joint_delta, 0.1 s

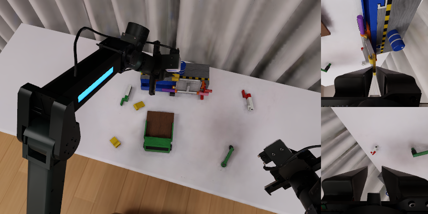R joints -13 63 35 -16 -6 -63, 315 -301 201, 71 -3 -71, -55 60 -58, 24. L joints -12 135 108 -35 38 69, 523 43 155, 25 -68 -69, 96 10 25, 4. Camera 149 6 763, 38 7 -92, 20 -98 0

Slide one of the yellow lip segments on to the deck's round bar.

R500500500500500500501 L493496492518492486496
